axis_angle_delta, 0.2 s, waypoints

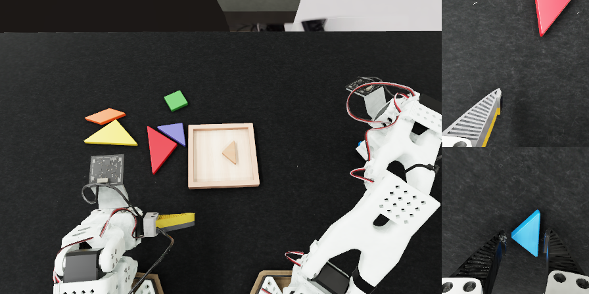R 229 -286 18, 4 -1 -100, 53 -85 3, 27. L 123 112 26, 51 4 -86, 4 -100 -2, 110. Camera 31 -8 455, 43 -3 -90, -1 -100 2

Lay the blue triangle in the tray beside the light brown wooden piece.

right position: -0.1 0.0 -0.6; rotation: -0.57 -0.79 -0.22 0.2; gripper: 2.6
left position: 0.1 -0.1 0.2
